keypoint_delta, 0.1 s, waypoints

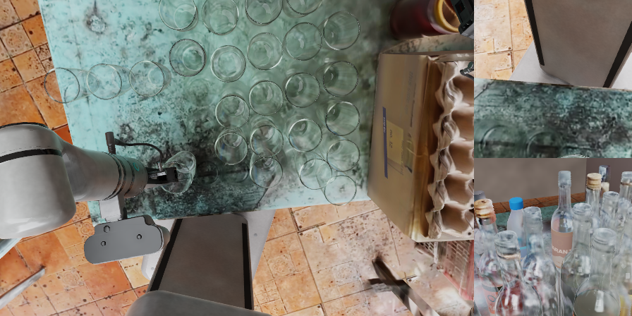R 313 446 83, 9 58 81, 99 3 -13, 64. L -131 567 -201, 15 92 -35, -97 7 -23, 6. Camera 689, 0 96 -27, 100 0 0

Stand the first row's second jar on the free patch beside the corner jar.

L412500528504499502492501500
